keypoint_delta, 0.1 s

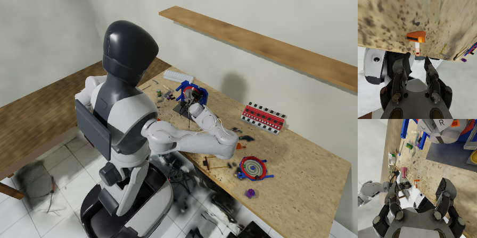R 41 929 885, -34 55 76, 73 66 -15, 100. L -206 1095 883, 49 87 -8, 85 -50 -18, 33. Camera 1164, 0 77 63, 100 0 0

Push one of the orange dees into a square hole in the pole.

R507496503482499486486510490 L501504499496503500504498499
